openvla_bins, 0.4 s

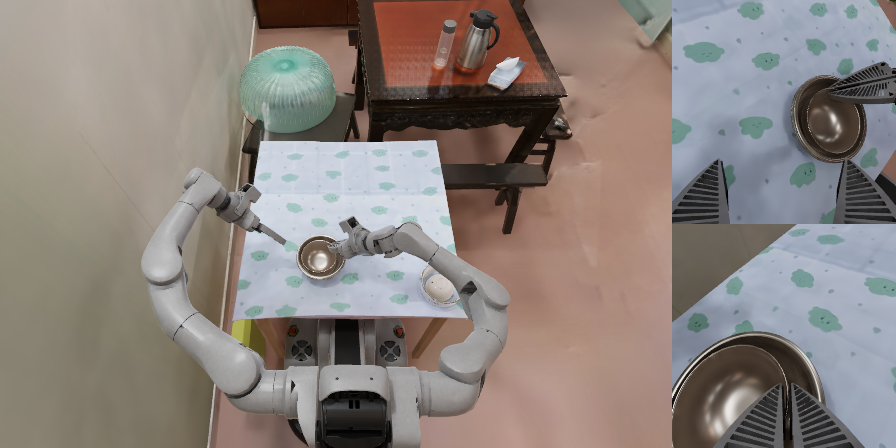R -15 83 1474, -51 10 85, 74 -45 50, 6. L -224 41 1389, 47 45 76, 72 30 -63, 119. Camera 1375, -1 -52 -85

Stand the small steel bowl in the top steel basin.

128 129 128 127 129 127 33 128 128 128 128 128 128 255
